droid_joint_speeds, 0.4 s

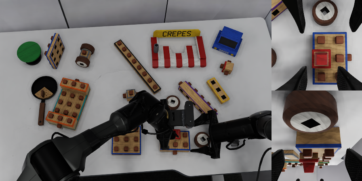R joints -15 103 -35 59 54 32, 240 -212 50, 7 70 -71, -100 10 0, 78. L joints -55 126 -103 -14 55 47, 258 -137 90, -3 -36 -93, -100 8 0, 37. Camera 24 -13 940, 40 -2 -92, -6 -100 0

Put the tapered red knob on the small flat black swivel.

[0.00, 0.00, 0.00, 0.00, 0.00, 0.00, 0.22, -0.02, 0.07, 0.00, 0.00, -0.07, 0.00, 0.63]
